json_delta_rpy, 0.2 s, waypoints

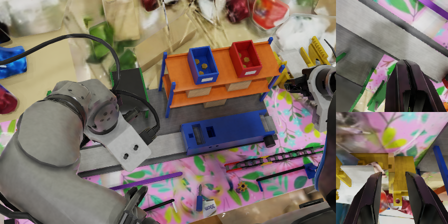R 321 -237 53, 50 4 -87, -8 100 0, 26. L 280 156 62, -1 -11 -99, -45 89 -9, 0. Camera 20 194 715, 40 -21 -89, -28 -95 10

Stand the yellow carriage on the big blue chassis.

{"right": {"position": {"x": 4.2, "y": -1.4, "z": -6.7}, "rotation": {"roll": 0.5, "pitch": -0.1, "yaw": -0.7}, "grip": 0.33}, "left": {"position": {"x": 0.1, "y": 0.2, "z": 0.1}, "rotation": {"roll": 0.1, "pitch": -0.2, "yaw": -0.2}}}
